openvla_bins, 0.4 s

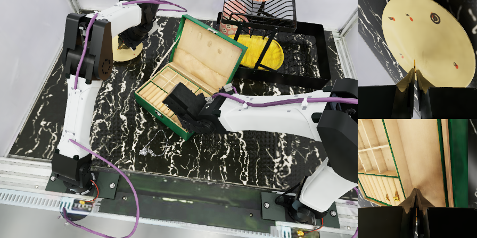R 12 -15 721, -5 -20 98, 48 85 20, 0. L -219 -281 882, -46 0 89, 60 74 31, 3. Camera 679, 0 -48 -88

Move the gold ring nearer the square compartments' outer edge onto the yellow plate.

128 128 128 128 128 128 0 128 129 129 128 127 128 54
